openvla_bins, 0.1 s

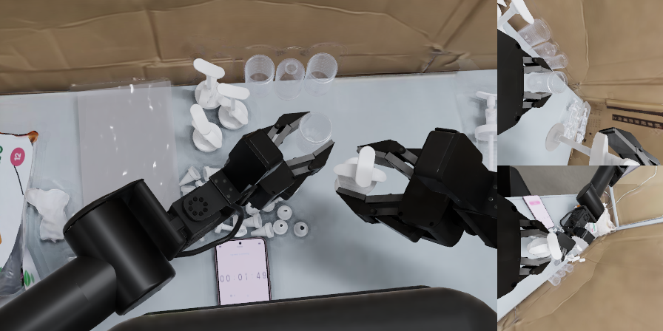R 124 12 688, -68 -22 70, 45 -88 17, 45. L 85 -40 831, 73 -50 47, 61 78 -14, 41. Camera 920, 0 -19 -98

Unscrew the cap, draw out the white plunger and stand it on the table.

134 130 133 127 130 134 0 134 125 129 129 127 123 0
